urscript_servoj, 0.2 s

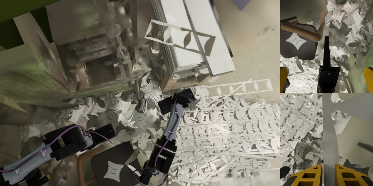R joints 133 160 88 -18 -25 -70, -323 -10 474, -31 -30 -90, -42 89 -16, 11. L joints 97 84 75 -82 0 0, -31 489 870, 0 -1 -100, 99 12 0, 93. Camera -72 17 1759, 19 -8 -98, -41 -91 0
servoj([2.3220, 2.8009, 1.5286, -0.3107, -0.4447, -1.2227]) # right
rq_move(225) # right
servoj([1.6998, 1.4701, 1.3135, -1.4263, 0.0003, 0.0035]) # left
rq_move(0) # left

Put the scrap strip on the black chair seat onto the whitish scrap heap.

servoj([2.4003, 2.6697, 1.4585, -0.3428, -0.5186, -1.3476]) # right
rq_move(255) # right
